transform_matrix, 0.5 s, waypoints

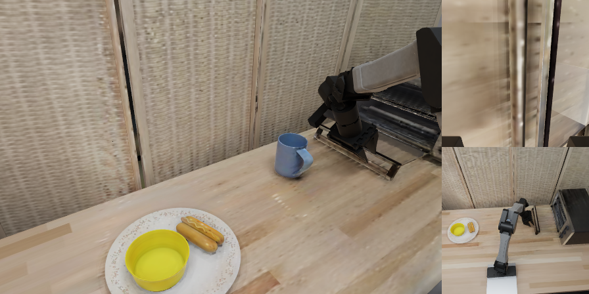R 349 -252 61, 0 -57 -82, 0 -82 57, 31. Camera -2 468 497, 71 -48 -52, -55 -84 2
matrix: 1.000 -0.004 0.000 0.349 -0.004 -0.824 -0.566 -0.252 0.002 0.566 -0.824 0.061; gripper: 0.031

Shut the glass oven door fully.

matrix: 1.000 0.014 -0.011 0.345 0.005 -0.820 -0.572 -0.251 -0.017 0.572 -0.820 0.037
